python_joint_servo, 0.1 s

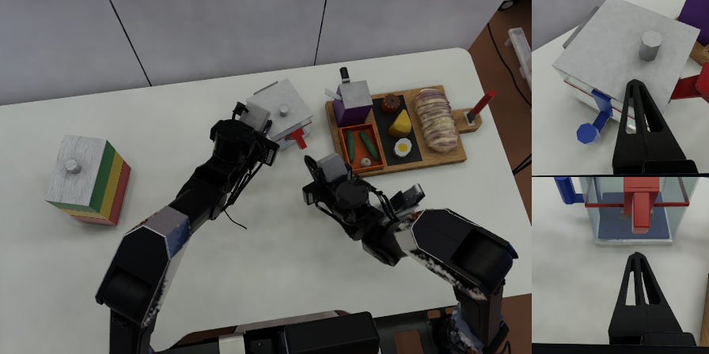R joints 40 116 -35 -64 -17 6, 385 -72 69, 88 35 -31, 37 -93 0, 0. L joints -35 123 -79 -18 -2 3, 460 4 110, 70 -55 -46, -62 -79 0, 0. Camera 71 65 922, 32 -5 -95, -15 -99 0
right.servo_j([0.706, 2.030, -0.608, -1.119, -0.301, 0.110])
right.gripper.move(0.000)
left.servo_j([-0.612, 2.144, -1.386, -0.318, -0.033, 0.047])
left.gripper.move(0.000)

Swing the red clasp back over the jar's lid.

right.servo_j([0.698, 2.036, -0.631, -1.109, -0.292, 0.103])
left.servo_j([-0.612, 2.144, -1.386, -0.318, -0.032, 0.047])
